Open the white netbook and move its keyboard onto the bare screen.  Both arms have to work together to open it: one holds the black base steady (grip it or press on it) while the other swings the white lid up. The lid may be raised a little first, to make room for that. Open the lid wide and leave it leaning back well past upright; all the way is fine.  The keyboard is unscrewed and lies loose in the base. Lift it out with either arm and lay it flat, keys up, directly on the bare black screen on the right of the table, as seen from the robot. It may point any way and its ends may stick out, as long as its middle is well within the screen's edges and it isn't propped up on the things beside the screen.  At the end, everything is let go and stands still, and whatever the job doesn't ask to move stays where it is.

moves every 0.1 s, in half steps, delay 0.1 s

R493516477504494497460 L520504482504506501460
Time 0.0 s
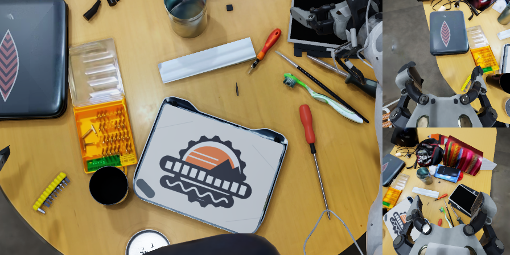C578 R557741365458555572587501550120e592754259 L400772302505559580600497496120e430762184

R484534454509488493460 L541508465506514499460
R481548439509486493467e544522425 L548512452506516497460
R489532458504492497487e547506445 L528508467504508499460
R491534457505492493500 L530508468504510499460
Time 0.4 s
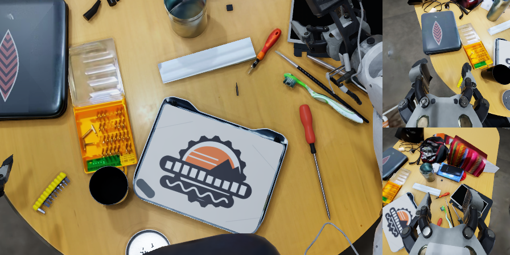C578 R554746357455552572583496556078e596758250 L408773297512556582599497487070e433761177

R484536448509488491500 L541506463506514499460
R482546437509486491500 L548510456506514499460
R489530458505492495500 L532508470504508499466
R489528456504492497500 L532508470504510499482
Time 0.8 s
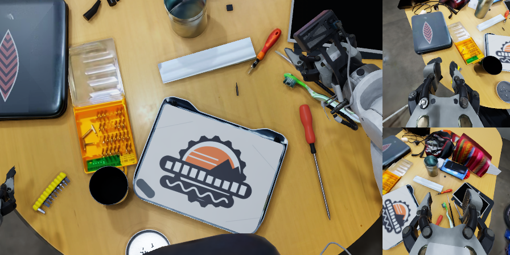C578 R551752347452551571578488562076e601760238 L416774290520552583597497478009e437759168

R484528448509490495500e516504434 L543506465506514499500
R480542435509488493500e518502420 L552508458506514499500
R487530456505490495500 L534506472504508499500e492476455
R490528454505492495500 L536506474504510499500e482470453
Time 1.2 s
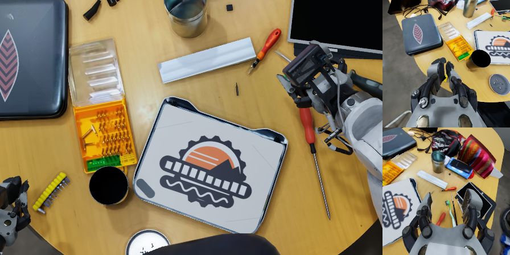C578 R547758337448548571573481566076e603760226 L425774284528548583595497470000e441756161

R485526446509490493500 L553510466504516501500
R478536433509486493500 L563512462506518499500
R487524456504492497500 L541506475504512499500e484472464
R490524454505492495500 L541506477502510496500e471466462
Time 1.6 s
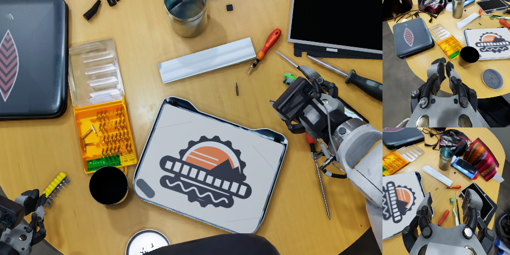C578 R544763327445546569566474570076e604759214 L433775279536544583592499461000e441752153

R485524444509488493500 L556508471504516499500
R479534431509486493500 L567512466506518499500
R488524454504492497500 L543506479504512499500e475470475
R486524452502492496500 L545506481504510497500e461466475
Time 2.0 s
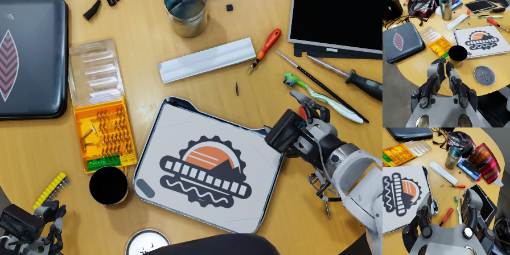C578 R541767317442544568560466573076e605756202 L443776274544540581588500452000e439746147

R481522441509488493500 L558510473504516499500
R477530429509486493500 L569512468504518497500
R484524450502492496500 L545506481504512499500e471478488
R484522450502492496500 L546506484502510498500e465476490
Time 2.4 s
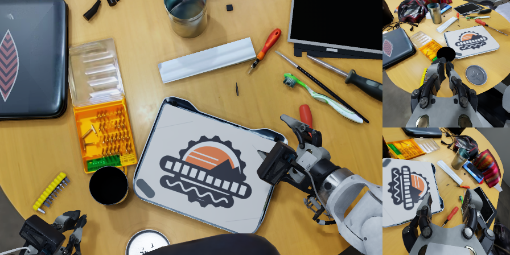C578 R538771307439543566552459575076e606751192 L453777270551536578583502445000e434742143

R479520441509488495500 L559512479502512500500
R475528428507486493500 L569512477504512499500
R484522450503490494500 L546506486502508496500
R484520450504490497500 L548508490e494494497
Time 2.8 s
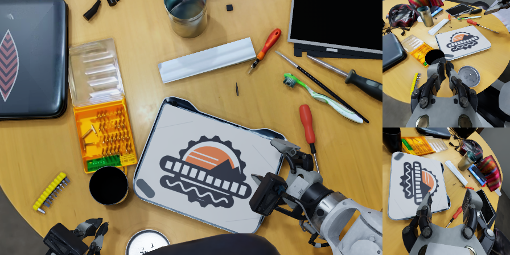C578 R535775296436542564545453576076e608744184 L463779267557534575579503439000e431739141

R481520441509488493500 L558514491e503496494
R475528426507486493500 L570516485
R482518449502490496500 L548508490
R484520448502490496500 L547512496
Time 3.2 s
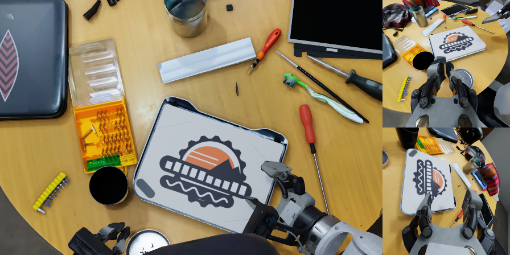C578 R531779286433541562537447576076e611736178 L473782265557534574578503438000e433739141

R481522441509488493500 L555522499
R477530431507486493500 L561526500
R484522450502490496500 L544518500
R489522460502492496500 L534518504
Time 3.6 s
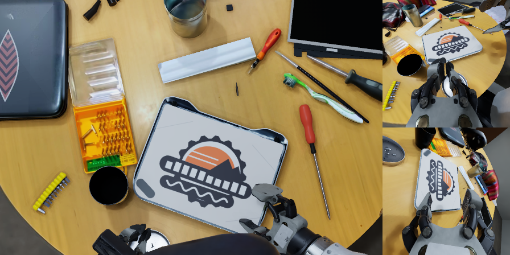C578 R528783275430540559529441575076e614730176 L482786265558534574578503438000e437741141

R492524467504492497500 L527520507
R492528469502492496500 L525520507
R495522475502494496500 L521516507
R495516479502496498500 L520514504
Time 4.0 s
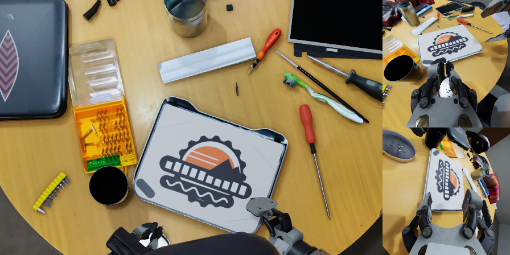C578 R526787270428540557524438574076e615728176 L487790266558534574578503438000e439743143

R496514483502496498500 L516510504
R496512485 L514510504
R496510487500496498500 L512508503
R496510485 L512508503
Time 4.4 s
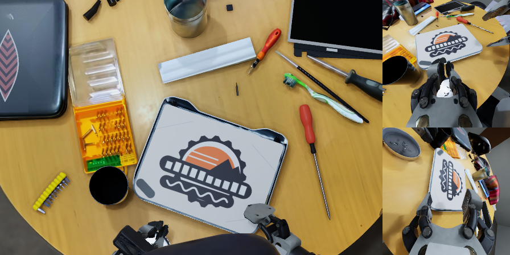C578 R526789267428540556522436574076e616727176 L489792267558534574578503438000e440745144

R496510487502496498500 L512508503
R497508490 L510506503
R499504494 L506502501
L504500501
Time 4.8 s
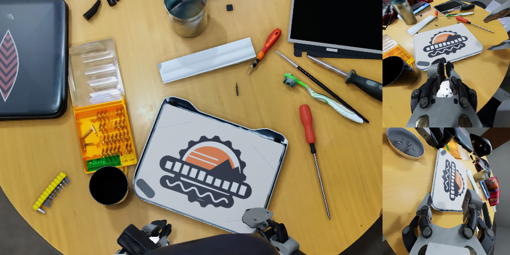C578 R525791265427540555520435574076e616727176 L491793267558534574578502438000e441745145

hold
hold
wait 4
R502524500 L502504500
R502548502 L502508500
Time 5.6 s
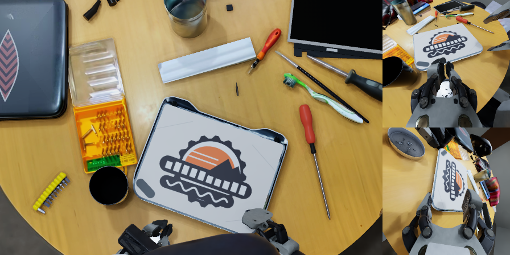C578 R525792265427540555520435574076e616727176 L491793267558534574578502438000e441746145

R503558504 L502510500498500502500
R503556506 L502510500
R504540515 L502508500
R507526523 L502510500498500502500
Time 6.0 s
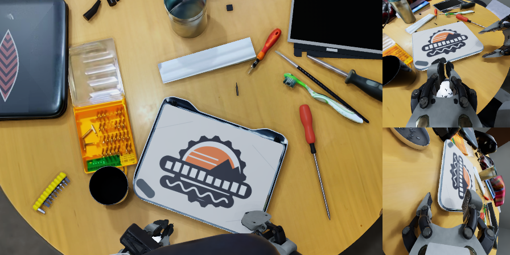C578 R526802265427541554519436574076e615732179 L492795267558535574578502438000e441746146

R508508531 L502510500
R510502534 L502510500
R507490525 L502510500498500502500
R504484513 L502510500
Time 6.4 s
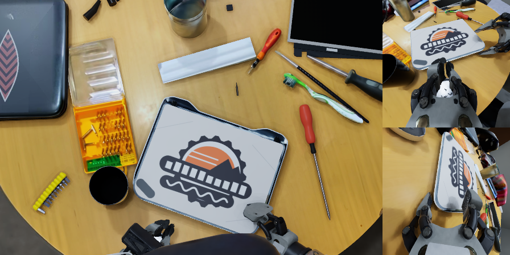C578 R527805269427541554519436574076e614735181 L492797267557536574578502438000e442747146

R501468506 L502508500
R503454506 L502510500498500502500
R505442511 L502508500
R504444513 L500508500
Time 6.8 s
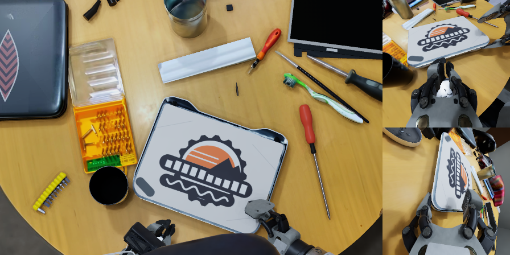C578 R527798270426541554519436574076e616733181 L492799267557537573578502438000e442747147

R506450515 L500508500
R505470511
R505476511 L502502500500500502500
R505476511
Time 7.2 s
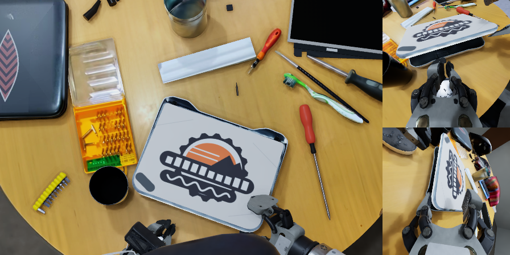C578 R528790271426540554519436574076e618729180 L492800267557538573578503438000e442747147

R504474513 L500502500
R504478513
R505482511 L500502500
R505484511
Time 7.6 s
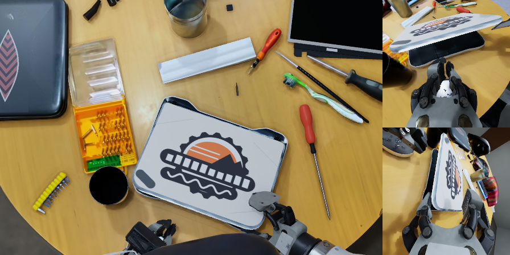C578 R528786273426540554519436574076e619728180 L492800267556538573578503438000e442748147

R505484509 L500504500
R505484509 L500502500498500500500
R505488509 L500502500
R503494506
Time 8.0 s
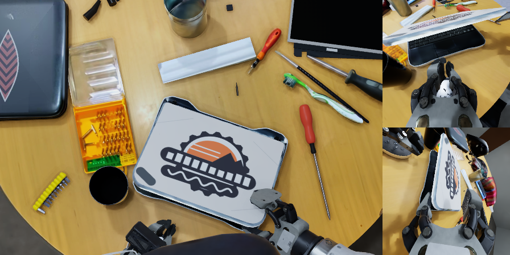C578 R529784274426540554519436574076e619727180 L492801267556539573578503438000e442748147

R503496504
R503498504
R503498504
R503498504
R503498504
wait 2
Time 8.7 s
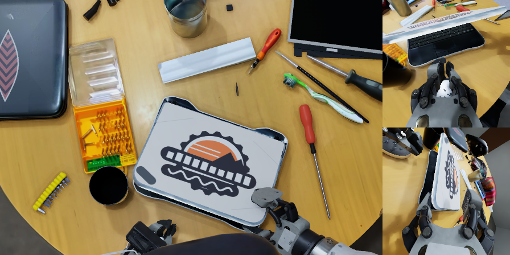C578 R529783274427540555519435574076e619727180 L493801267556539573578502438000e443748148

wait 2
L515502522
L531504544
L528502534
L525502527
L525506527
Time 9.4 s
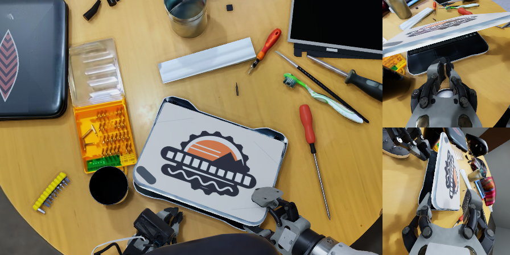C578 R529783274427540555520435574076e619727180 L496801274556539573579503438000e446752153

L527502530
L520504519500500502500
L516506514
L515506512
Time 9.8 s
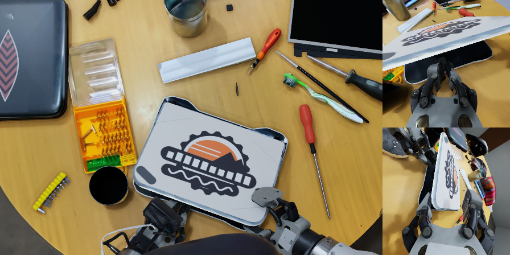C578 R529783274427540555520435574076e619727180 L500802279556539573579503439000e448755157

L513508512
L513508510
L513506510
L511506509
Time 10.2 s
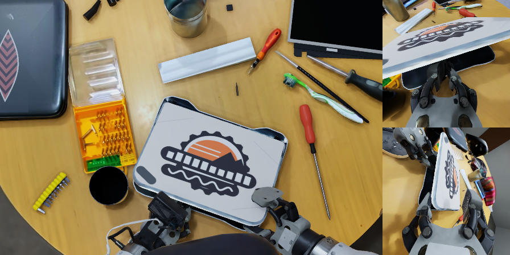C578 R529783274427540555520435574076e619727180 L502803281556539573579503439000e450756159

L511506509
L509506505
L506504501
L504504499
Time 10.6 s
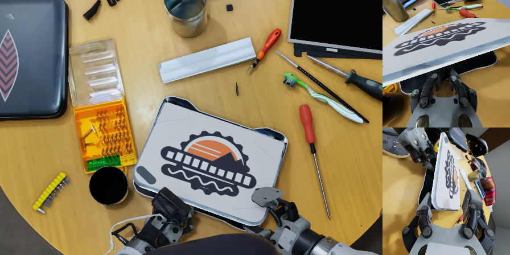C578 R529783274427540555520435574076e619727180 L503803283556539573579503439000e451757161

L502504498
L502504498
L502504498
L502504498
L502502498
L500502498
hold
hold
L500504498
L500504498
L500504498
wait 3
L500504498
L500504498
L500504498
L500504498
L500504498
L500504498
L500504498
L500506498
L500506498
L500506498
L500504498
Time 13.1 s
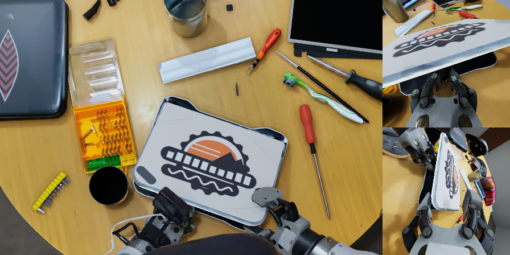C578 R529783274427540555520435574076e619727180 L504803283556539573579503439000e451757161

R506470515505498507495 L500504498
R514438530510496513495 L500504498
R523426543514496518481 L500504498
R526430548516494518483 L500506498
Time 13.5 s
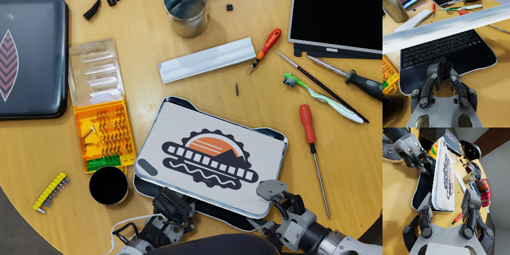C578 R531775278423532555523434571069e620727181 L504803283556539573579503439000e451757161

R528450552505498523477 L500506498
R525464554495500528485 L500504498
R522476549483502524482 L498504498
R520482547477504521489 L498504498
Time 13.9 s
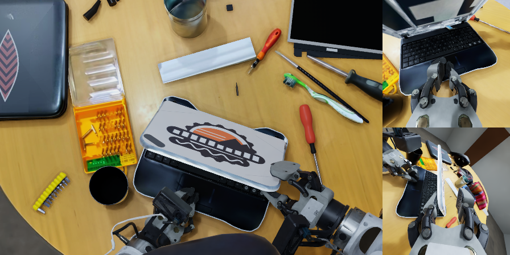C578 R536765288418519555534440572042e622729185 L504803283556539573579503439000e451757161

R518484549473504519487 L500504498
R518484551472504517492 L500506498
R521482557472504517495 L500506498
R522484561471504519500 L498506498
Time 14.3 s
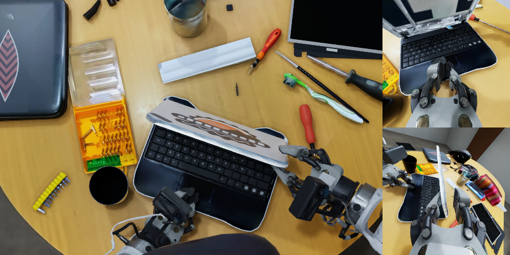C578 R539762297417518553544462581028e623734192 L504803283556539573579503439000e451757161

R522490563472504517500 L498504498
R522494563470504516500 L500504498
R521500561470504514500 L500504498
R521504559470504512500 L498504498
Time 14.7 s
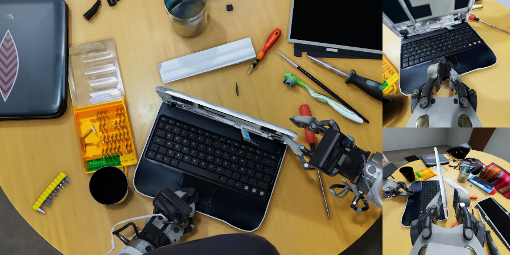C578 R544760310417520552551487585027e626737204 L504803283556539573579503439000e451757161

R519510557466506510500 L498504498
R521512559465506506500 L500504498
R519516557465506504500 L500504498
R519518557468508502500 L498504498
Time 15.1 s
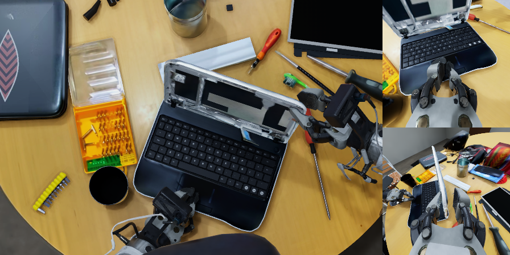C578 R548762321418527550555513583027e630734217 L504803283556539573579503439000e451757161

R520524553468508502500 L498504498
R520526553467508504500 L500504498
R520530553465510504500 L500504498
R518530551468512502500 L498504498
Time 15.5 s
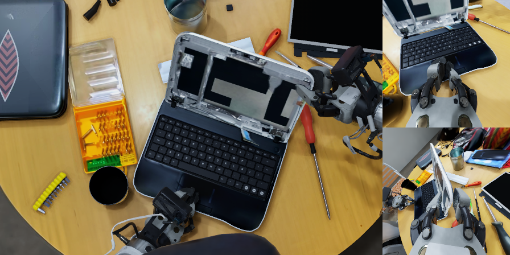C578 R552767332420537548559534573027e632730229 L504803283556539573579503439000e451757161

R510516532482508502500 L498506498
R507514525486506502500 L500504498
R507522523480508501500 L500504498
R507524525480508501500 L498506498
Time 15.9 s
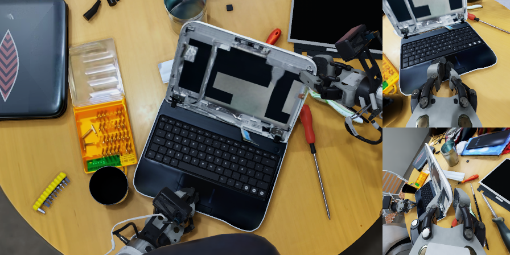C578 R555771338423544546564546562027e630731236 L504803283556539573579503439000e451757161

R502512516490504503500 L498506498
R500510512492504503500 L500506498
R501512510490504503500 L500506498
R501512510490504503500 L498506498
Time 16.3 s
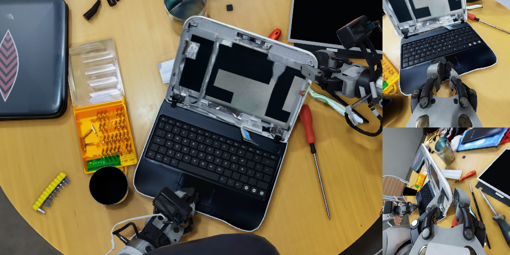C578 R556774342425548545566552555027e628733240 L504803283556539573579503439000e451757161

R499512510492504501500 L498504498
R499512508492504501500 L500504498
R499512508492504503500 L500504498
R499510508492502503500 L498504498
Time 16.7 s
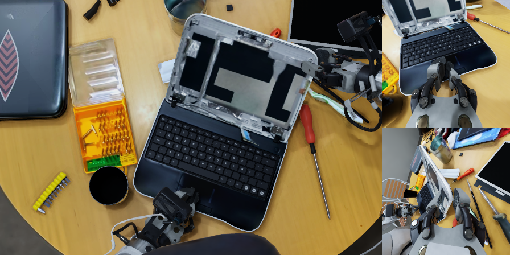C578 R557777344426550544567556549027e626735242 L504803283556539573579503439000e451757161

R499506504 L498504498
L500504498
L500504498
R496502499 L498504498
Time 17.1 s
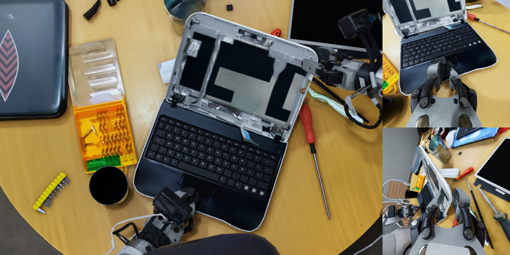C578 R557778345426551543567558547027e626736243 L504803283556539573579503439000e451757161

R496502499 L498504498
L500504498
L500504498
L498504498
L498504498
L500504498
L500504498
R526488499500500500514 L498504498
R554474501500500500514 L498504498
R561464496500502498532 L500504498
